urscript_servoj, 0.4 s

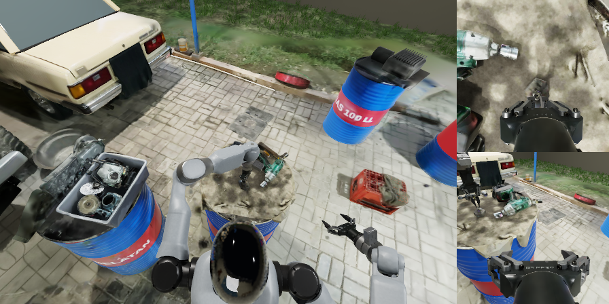R joints -142 48 111 120 54 -30 -48, 302 -479 158, 77 27 -57, 35 -94 3, 102. L joints 142 89 -88 -60 -37 22 72, 544 -60 50, 0 0 -100, -87 50 0, 13. Camera -107 26 1173, 62 2 -79, 4 -100 1
servoj([-2.4807, 0.8361, 1.9355, 2.0982, 0.9362, -0.5291, -0.8366]) # right
rq_move(0) # right
servoj([2.4813, 1.5527, -1.5323, -1.0551, -0.6506, 0.3831, 1.2504]) # left
rq_move(223) # left

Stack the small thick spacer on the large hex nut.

servoj([2.4880, 1.5527, -1.5284, -1.0516, -0.6477, 0.3806, 1.2458]) # left
rq_move(235) # left
